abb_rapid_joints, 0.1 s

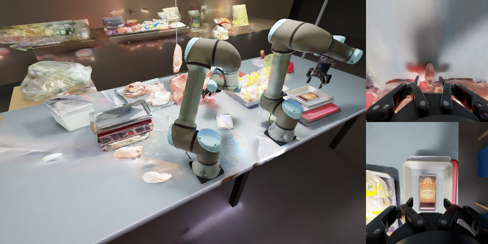R joints 0 -100 117 -107 -90 -177, 132 -682 215, 0 1 -100, -100 5 0, 88. L joints 39 -58 103 -152 -70 -50, 590 -93 48, 42 2 -91, -3 100 0, 60. Camera -483 666 813, 70 -35 -63, -45 -89 0
T_ROB_R: MoveAbsJ [-0.3,-100.0,117.1,-107.1,-90.0,-176.9], vmax, fine, tool0;
T_ROB_R: g_MoveTo 87.6;
T_ROB_L: MoveAbsJ [38.7,-58.0,103.5,-151.8,-70.4,-49.6], vmax, fine, tool0;
T_ROB_L: g_MoveTo 59.9;

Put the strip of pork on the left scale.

T_ROB_L: MoveAbsJ [39.2,-56.2,103.3,-153.7,-70.6,-48.6], vmax, fine, tool0;
T_ROB_L: g_MoveTo 59.6;
